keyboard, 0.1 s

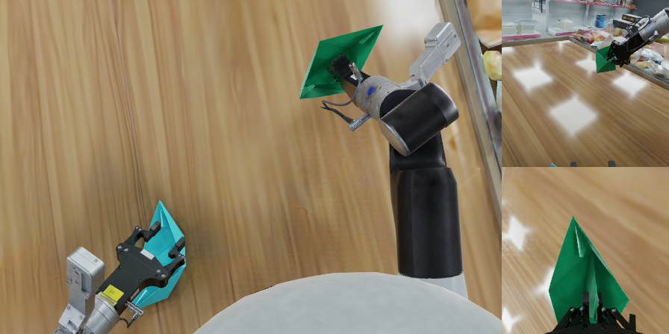R 139 942 358, -27 79 55, 54 59 -59, 7. L -130 934 87, 54 42 73, 83 -17 -52, 40. Camera 1055, 0 98 21, 100 0 0

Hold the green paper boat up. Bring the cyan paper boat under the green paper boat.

R> x1 L> a12 r2 s18 k2 q1 l3
